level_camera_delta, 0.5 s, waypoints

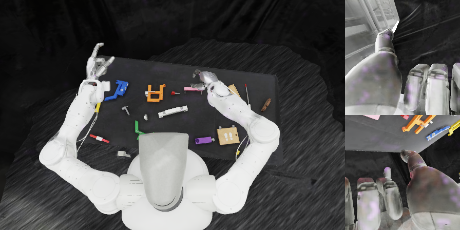R 113 1124 553, -52 83 22, -24 11 -96, 37, tips -47 -73 199, -46 -120 200, -24 -78 98, -3 -82 92, 18 -87 80. L -314 905 593, 80 -15 59, -56 19 81, 95, tips -58 42 199, -60 154 197, -25 75 101, -5 78 96, 15 80 86. Camera 1288, -1 96 30, 100 1 0

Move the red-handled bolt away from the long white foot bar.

R477519497497494490499 L500500500
